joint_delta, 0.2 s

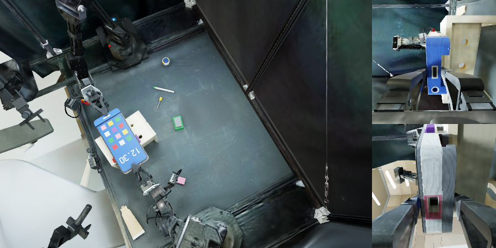R joints 40 10 66 34 -80 82, -154 -111 145, -13 99 1, -1 1 -100, 34. L joints -58 13 53 113 79 -68, -177 119 151, 10 -99 -1, 0 1 -100, 23. Camera -40 -298 1037, 13 27 -95, 90 -44 0

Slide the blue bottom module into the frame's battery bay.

R495511504500500498466 L510510497509502494478
